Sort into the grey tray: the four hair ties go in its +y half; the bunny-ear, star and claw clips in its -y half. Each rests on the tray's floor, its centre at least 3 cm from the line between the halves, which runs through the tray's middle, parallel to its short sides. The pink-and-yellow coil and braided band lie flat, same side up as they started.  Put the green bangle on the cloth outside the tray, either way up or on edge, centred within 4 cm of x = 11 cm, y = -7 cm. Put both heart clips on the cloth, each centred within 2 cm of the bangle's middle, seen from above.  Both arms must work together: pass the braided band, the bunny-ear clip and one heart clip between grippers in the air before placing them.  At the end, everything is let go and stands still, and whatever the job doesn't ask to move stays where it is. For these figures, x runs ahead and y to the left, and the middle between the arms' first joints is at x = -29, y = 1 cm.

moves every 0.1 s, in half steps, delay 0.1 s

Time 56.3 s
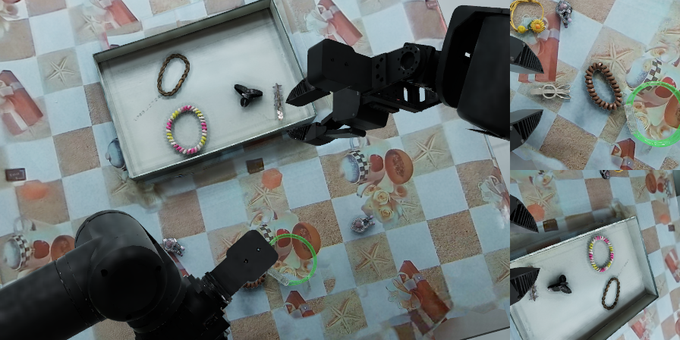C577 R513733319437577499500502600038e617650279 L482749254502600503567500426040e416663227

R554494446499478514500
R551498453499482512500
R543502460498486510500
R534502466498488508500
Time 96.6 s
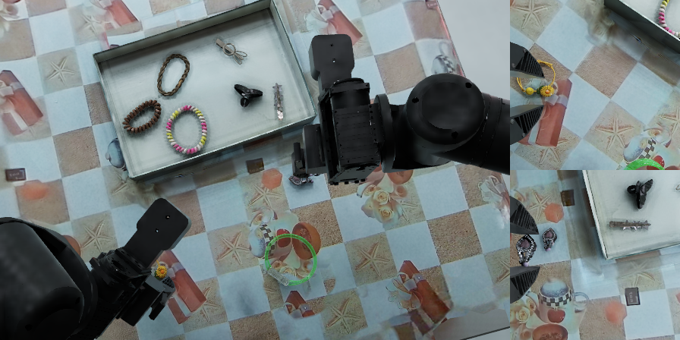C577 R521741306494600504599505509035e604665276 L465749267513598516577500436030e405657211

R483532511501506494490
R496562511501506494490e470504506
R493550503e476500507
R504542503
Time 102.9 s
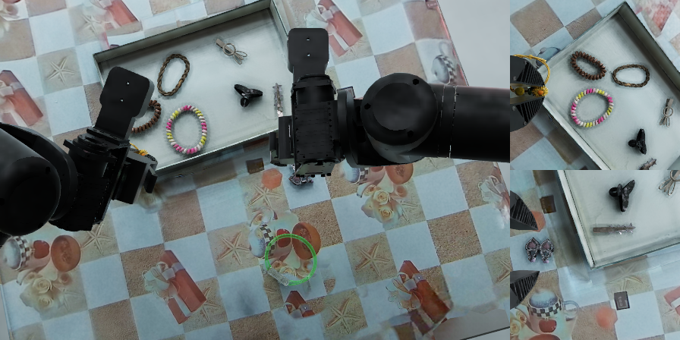C577 R517743309500600507600500503045e596656285 L460737308510594531593502464010e413658228

Re498482512 L496498550505490497490
R502498500500496498500 L494500550505488497490
R501500496500492500500 L495502564505486497490
R499500496500490500500 L493504574507484497490
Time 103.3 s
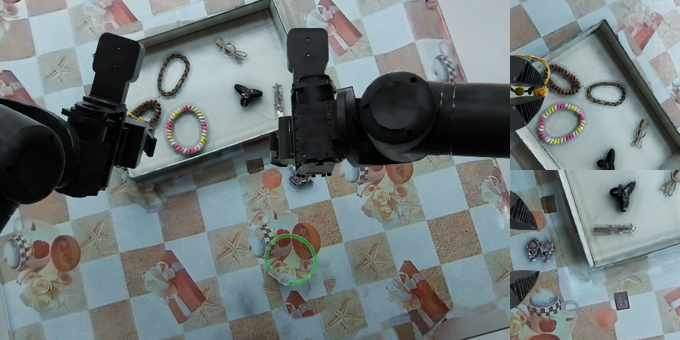C577 R517743309500600506600500504045e596654286 L459738318509593535596502471010e416658233

L494502550504488499490
R499500494502488500508 L494506548502488498490
R499502487502480500508 L493508562505486497490
R499500484500476500506e496484509 L493510570507484497490
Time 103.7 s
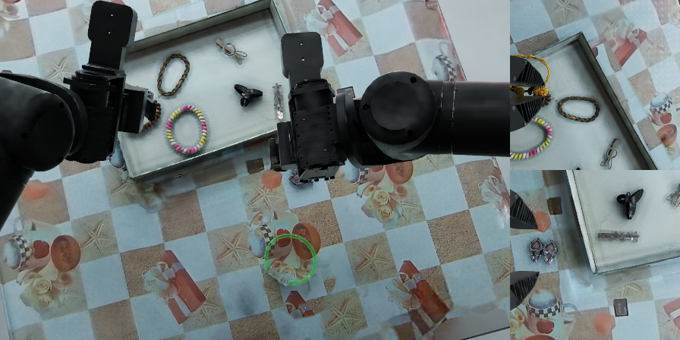C577 R516743307499600507599500513048e596653287 L458739332506592540598501482010e423659240

R498500481500470500508e494482511 L494532558505486497490
R497500477500464498507 L496552546503490496490
R497500483500478498505 L495540522
R495500485500476500508 L497536504
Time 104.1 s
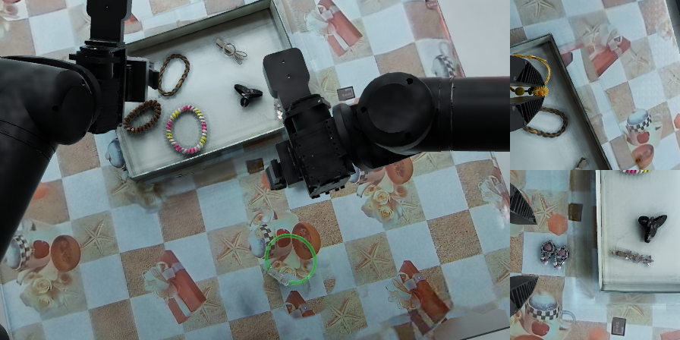C577 R516743303498600506594500533057e595650289 L457745343505590543600500490010e431660246

R496502479500466500507 L498544502
R495502474502462500511 L501540496
R495502474502462500508 L501526494
R494502470500460500512 L502508500500500500514
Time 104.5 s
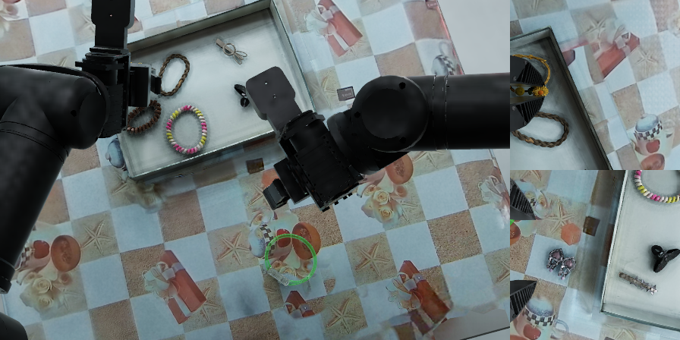C577 R515743298496600506584500554067e593648290 L457752344504590543600500491010e434661247

R494502472500460500509 L502504498500500500514
R496502472500460500512 L502502498500500500511
R496504472500460500508e484504501 L502502498500500500505
R494504472500460500511e484506501 L500486498
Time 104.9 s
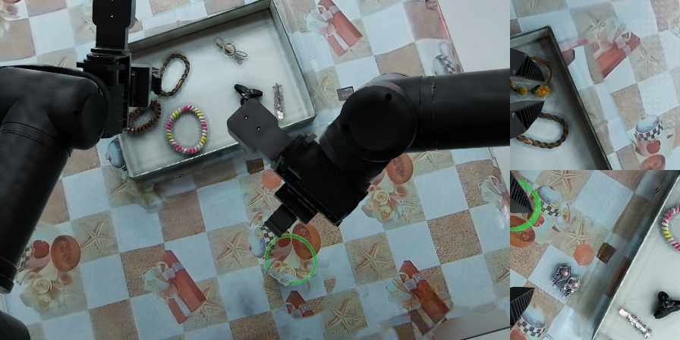C577 R515744293495600504568500573078e590646291 L457752344504590543600500491021e435661247

R492506470500462500508 L502470498
R491504474500464500510 L497450485500504500500
R493504474500464500507 L495438474500508500500
R495502483502476500500 L494454480500506498500e468500475
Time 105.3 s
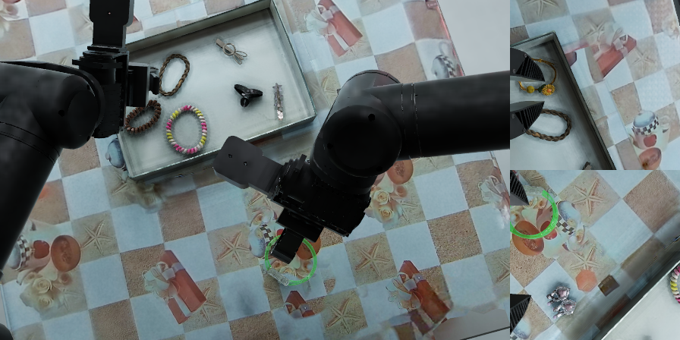C577 R514745287494600502542500591091e586646291 L456746341504590543599500489022e430660245

R497502483500480500500 L495466466502510498500e464506466
R497504483500476500500 L494474441500516498500
R496504481500474500500 L486476430500518500500
R497502487500484500500 L497482458500512500500
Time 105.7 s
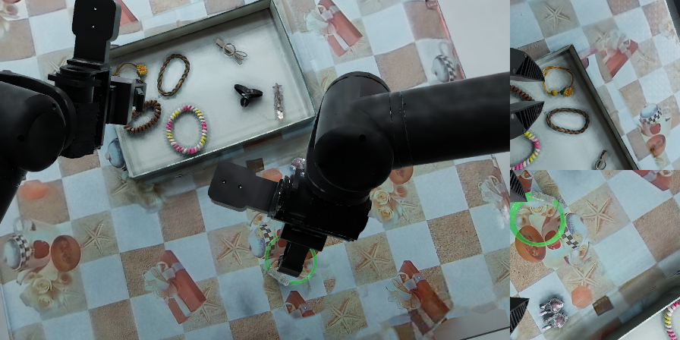C577 R514746283493600501526500596094e584646292 L454738333508590543598501481022e421659237

R497502487500484500500 L495488456498512500500
R497504485502478500500 L494484440498516498500
R494506480500474500500 L483484427500518500500
R497504485500482500500 L495492448500514500500
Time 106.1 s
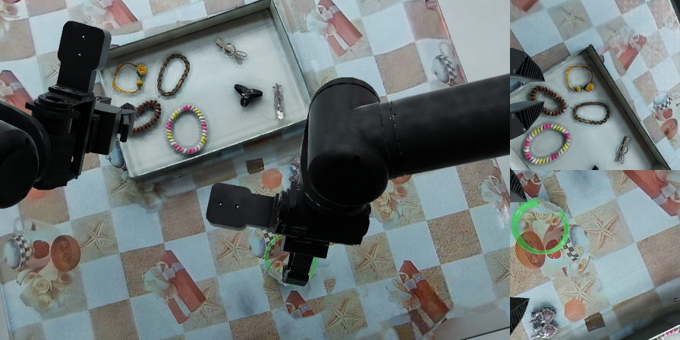C577 R513747280493600501513500599094e582646292 L452735322512590542596500471022e413657229

R497502487500484500500e495508497 L495494448500514500505
R497504485500478500500 L493492435498518500505
R492504478500476502500 L483490427498520502500
R495502483500482500500 L490494449500514500500e478490457
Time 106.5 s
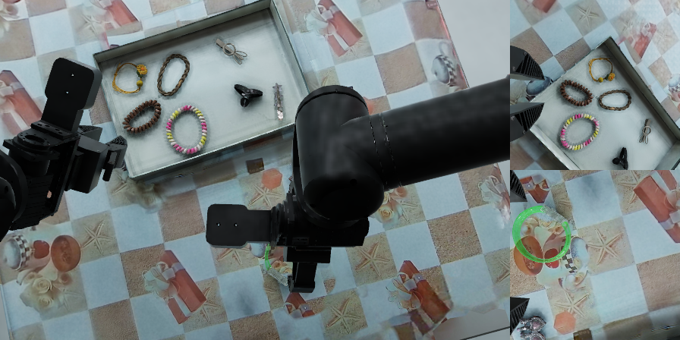C577 R513748278493600500499500600094e580646292 L449732311517590540592500460026e406653220

R499506487500486500500 L491496453500512500500e482492457
R498508491502486500500 L495498448498512500500
R499508487500486500500 L490496451500512500500
R496506489500486500500 L496498460500510500500
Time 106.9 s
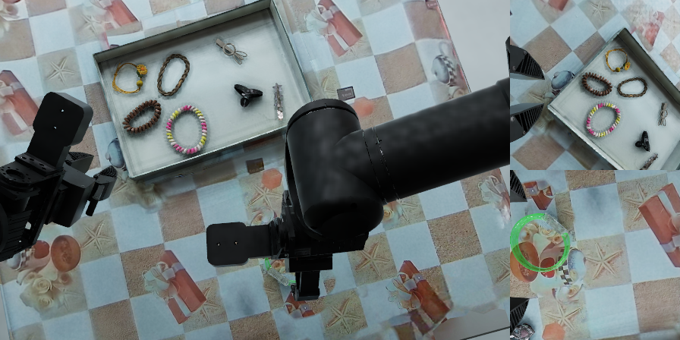C577 R513750275493600499488500599094e579646292 L447731301520590538588501452026e401650211

R497504493500490500500 L497500467498508500500
R497502495500494500500 L499500475498506500500
R498504498502496500500 L496500481500504500500
R496506497502496500500 L500502482500504500500
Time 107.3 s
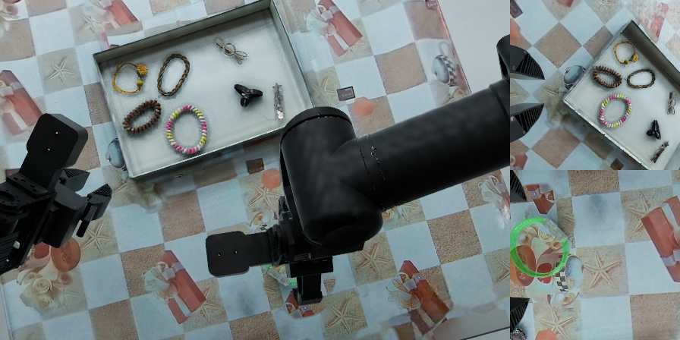C577 R513750274493600498483500599094e578646292 L446730295522590537585501448026e399647206

R497506495 L498502481500504500500
R497506493500496500500 L500500482498506500500
R499508496 L498500481
R499508496500496500500 L499500485500504500500
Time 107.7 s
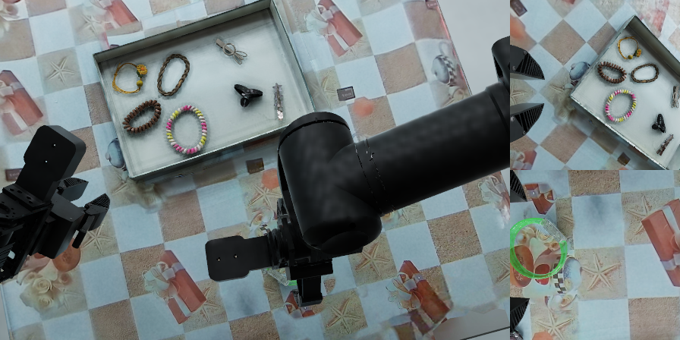C577 R512751274493600499481500598094e577646292 L446730293523590537584501445026e398646204

R498504498 L500500490
L502504492
L501502496
hold
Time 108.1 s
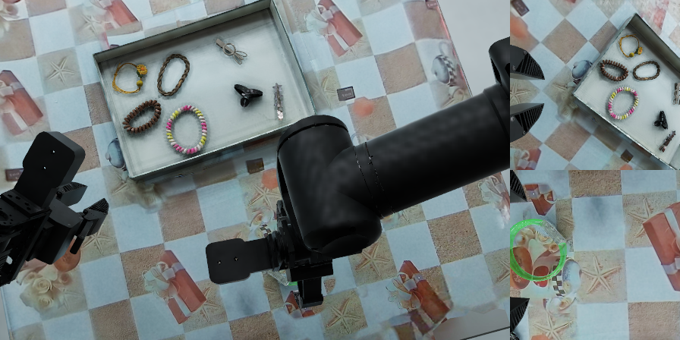C577 R512752273494600499479500598094e577646292 L445730291523590536583501444026e397645203

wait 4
R500510500
R500520500
R503534496
R503540496
R503532496498500500492
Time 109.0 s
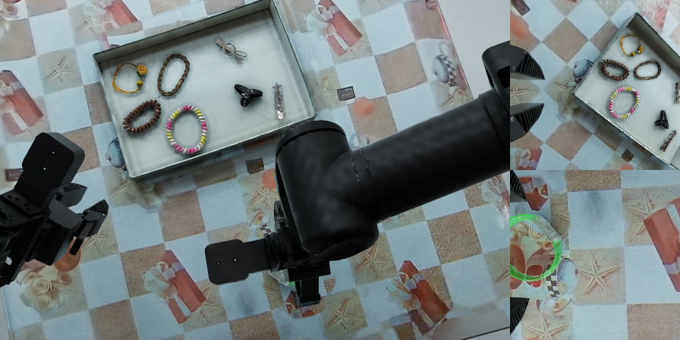C577 R512756274493600499479499598094e576648291 L445730291523590536583501444026e397645202

R503522496498500500492
R502510498500502500484e506516493
R503504496500500500484e505514495
R500502498498500500484
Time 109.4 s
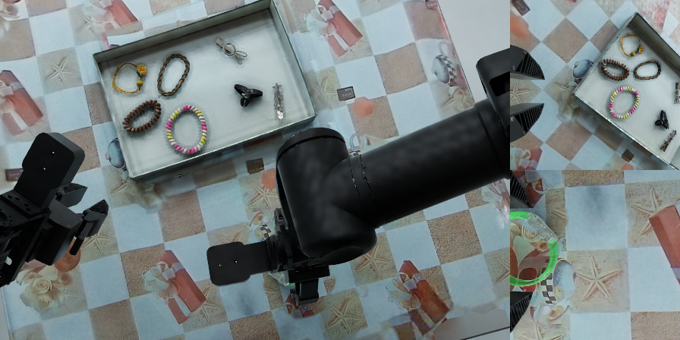C577 R512760273493600499479500598085e575650290 L445730291523590536583501444026e397645202

R500500498498500500484
R500500500500502500484
R500500500500502500492
R500500498500500500492
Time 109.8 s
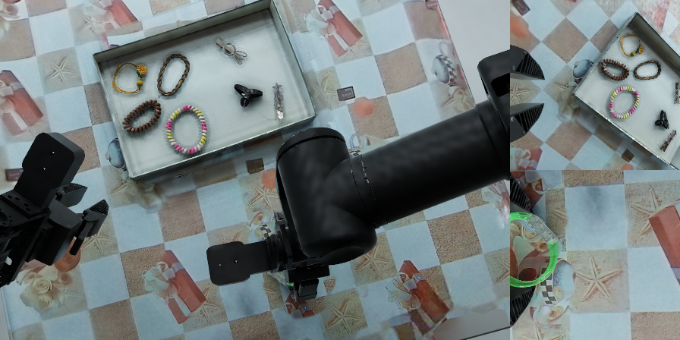C577 R512760273493600498479500598074e576651290 L445730291523590536583501444026e397645202

R502500500500500500492
R502488500
R500476498
R498452502
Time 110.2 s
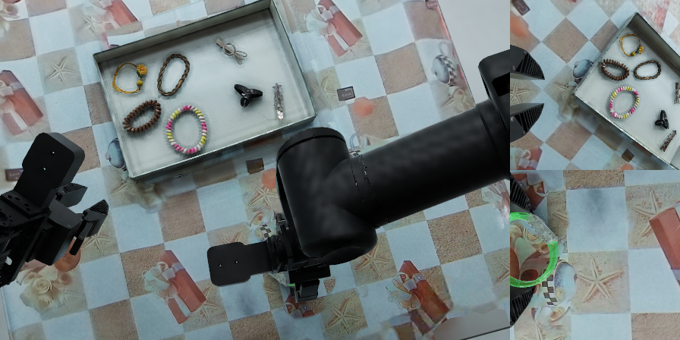C577 R512759273494600498479500598074e576650290 L445730291523590536583501444026e397645202

R500436502
R497444505
R497460504
R500480502
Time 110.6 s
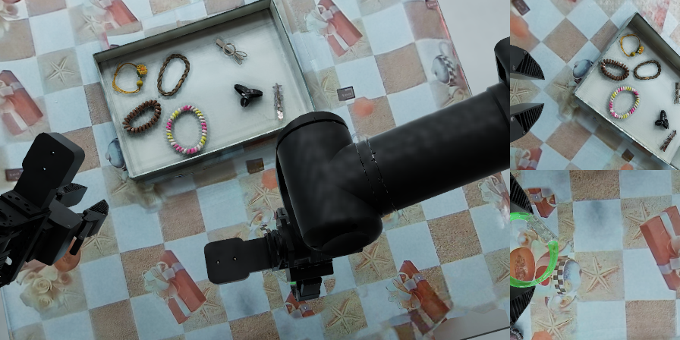C577 R512749273494600498479500598074e578646292 L445730291523590536583501444026e397645202

R500492502
hold
hold
R503496507500508500490
R503494515500514500490
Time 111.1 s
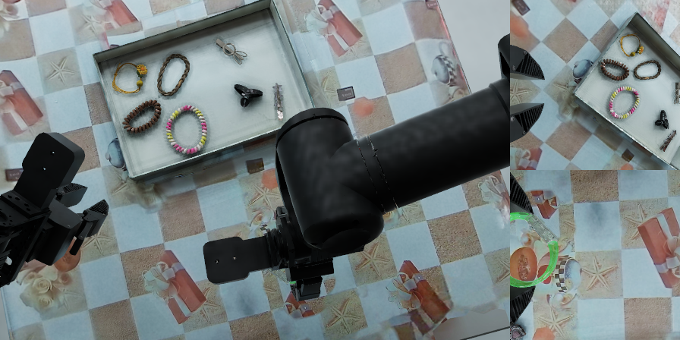C577 R512747273493600499480500598074e578645292 L445730291523590536583501444026e397645202

R504492529500524500490
R506488538500534500490
R507488546500540500490
R506488548500542500490e520494502
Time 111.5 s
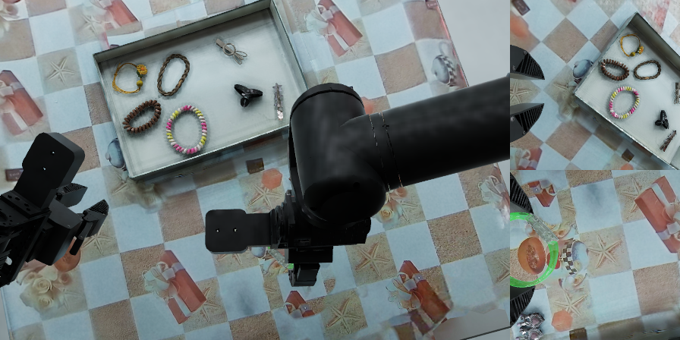C577 R513744279493600500498500600074e581645292 L445730291523590536583501444026e397645202

R506488548500542500490e520492502
R507490553500540500490
R508492551500542500490
R508492549502542500490
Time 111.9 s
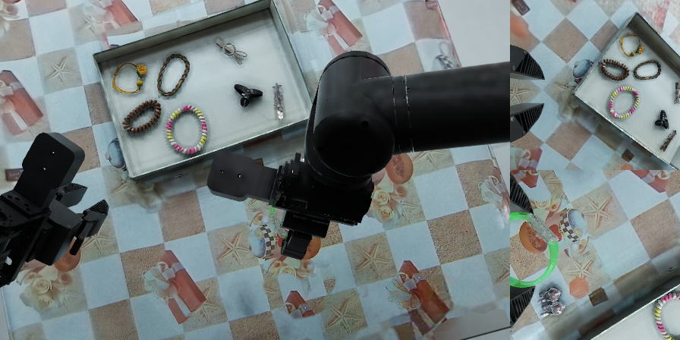C577 R514742288493600501527500596074e585645292 L445730291523590536583501444026e397645202

R509494547500540500490
R509496547500540500490
R508498549500542500490
R510500547500542500490
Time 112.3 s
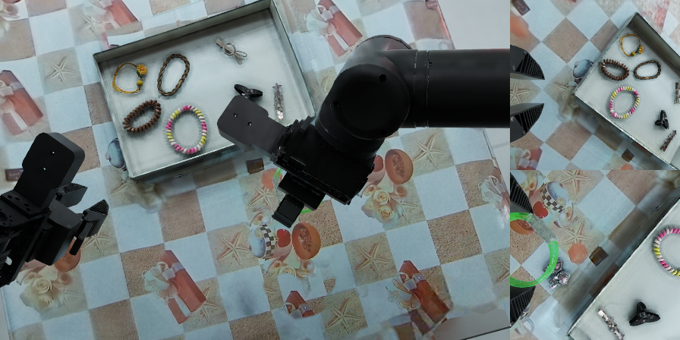C577 R515740298494600504554500584074e588645292 L445730291523590536583501444026e397645202

R509512543500536500490
R509526535500532500490
R506550520498520498490e493536486
R505568507498508500490
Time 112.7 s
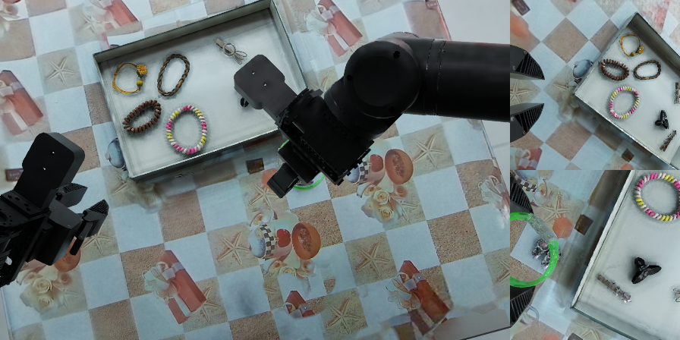C577 R516744306495600506572500569074e590647291 L445730291523590536583501444026e397645202

R499558496
R502552498
R500556500
R503544495
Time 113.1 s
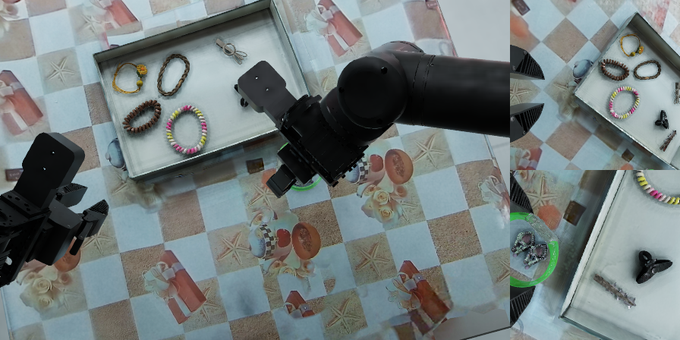C577 R516755307494600505574501567074e587653289 L445730291523590536583501444026e397645202

R503524496
R502510500500502498514
R502504498500502498510
R501502496500500500508
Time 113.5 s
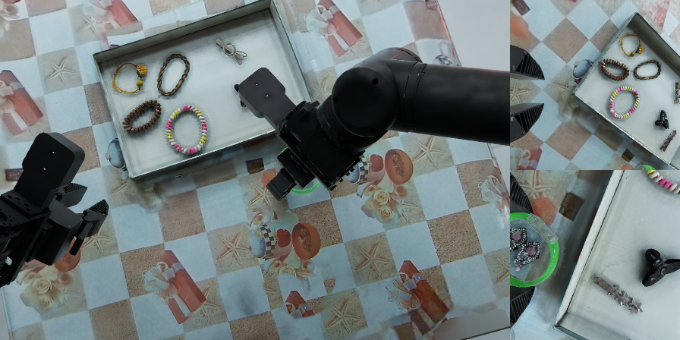C577 R516759307495600505574500567078e585655288 L445730291523590536583501444026e397645202

R501502496
R501490496
R502476498
R500446500
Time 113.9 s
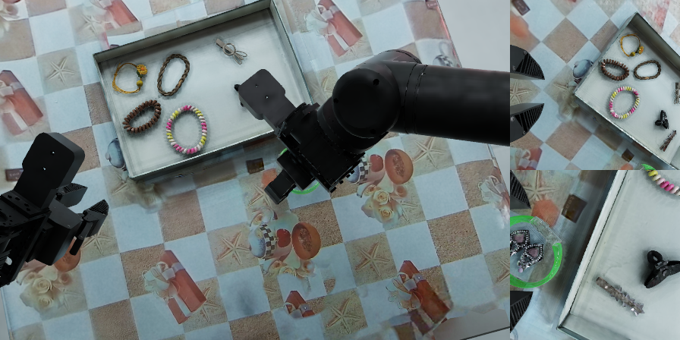C577 R516758306496600505574500567084e586654288 L445730291523590536583501444026e397645202

R499424504
R497416504
R497416504e523480505
R500436502e518490502
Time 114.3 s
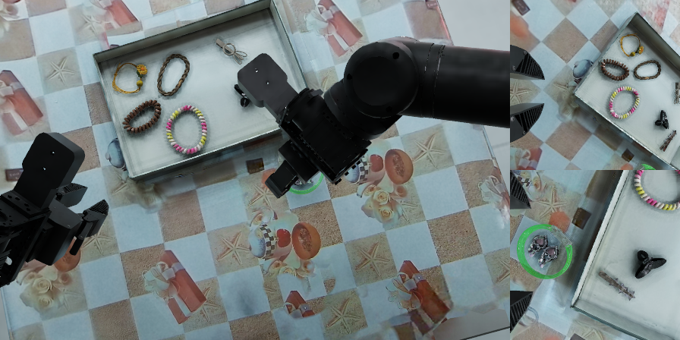C577 R517743306496600505574500567084e590649290 L445730291523590536583501444026e397645202

R498458502
R500482498
R500492502
hold
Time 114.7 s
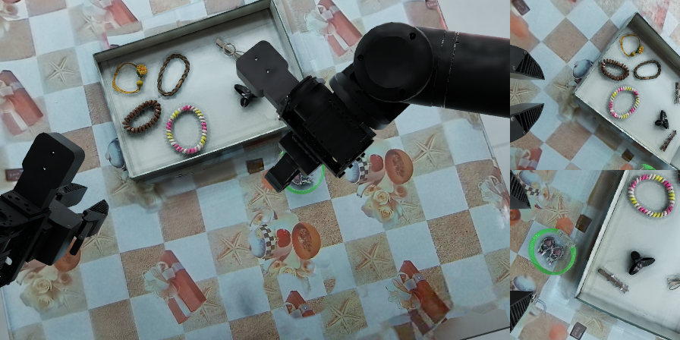C577 R516736307495600505574500567084e592648290 L445730291523590536583501444026e397645202

hold
hold
hold
hold
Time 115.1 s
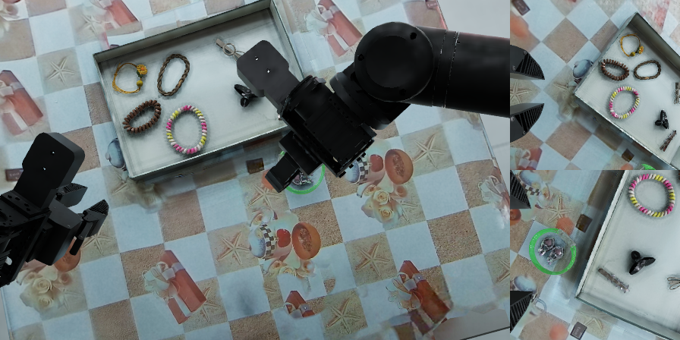C577 R516736307495600505574500567084e592648290 L445730291523590536583501444026e397645202

hold
hold
hold
hold
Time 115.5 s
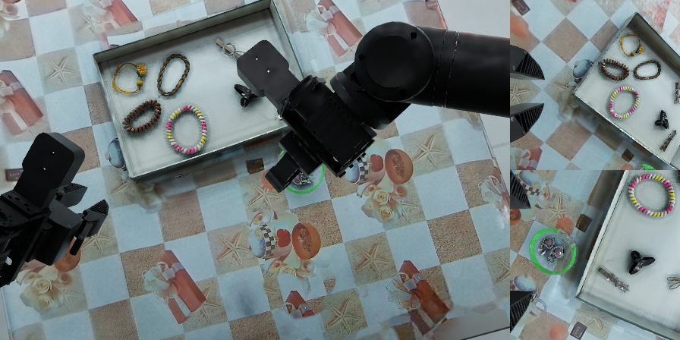C577 R516736307495600505574500567084e592648290 L445730291523590536583501444026e397645202

hold
hold
hold
hold
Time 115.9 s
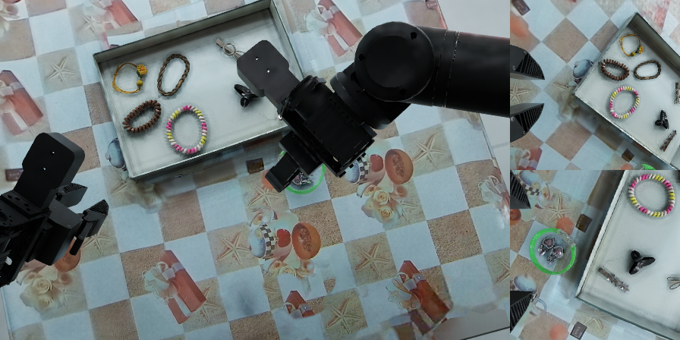C577 R516736307495600505574500567084e592648290 L445730291523590536583501444026e397645202

done
